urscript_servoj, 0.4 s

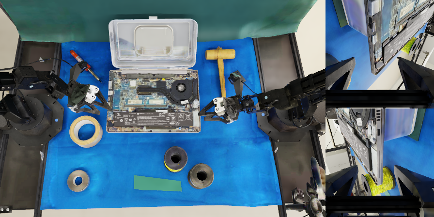R joints 1 -13 75 -7 -34 97, -15 -154 97, -7 88 -47, 0 -47 -88, 55. L joints 33 -26 73 96 -40 -162, 13 207 108, -27 -74 -61, -1 -63 77, 62. Camera -299 6 1001, 33 -1 -94, -2 -100 1
servoj([0.0128, -0.2227, 1.3129, -0.1224, -0.6020, 1.6875]) # right
rq_move(33) # right
servoj([0.5799, -0.4600, 1.2715, 1.6825, -0.6958, -2.8224]) # left
rq_move(3) # left

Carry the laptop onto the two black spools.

servoj([0.0290, -0.0249, 1.2235, -0.0884, -0.7033, 1.6718]) # right
rq_move(59) # right
servoj([0.4021, -0.2437, 1.2420, 1.3099, -0.5957, -2.5390]) # left
rq_move(40) # left
